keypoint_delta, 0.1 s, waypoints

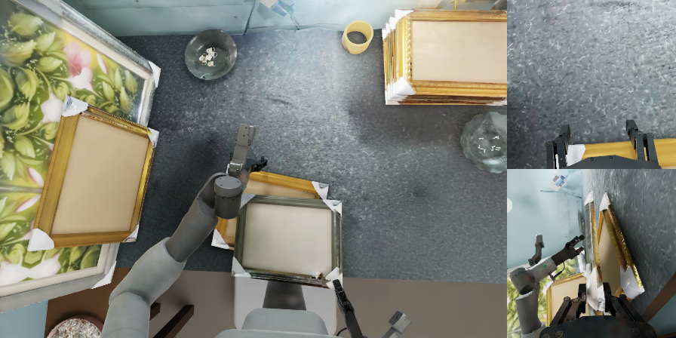R 137 790 -203, -32 15 94, 4 99 -14, 20. L -99 817 149, 11 85 51, 98 1 -21, 71. Camera 880, -11 99 13, 99 11 0

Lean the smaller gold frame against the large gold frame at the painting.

R545495493511520501509480507 L500499500505501499496501501
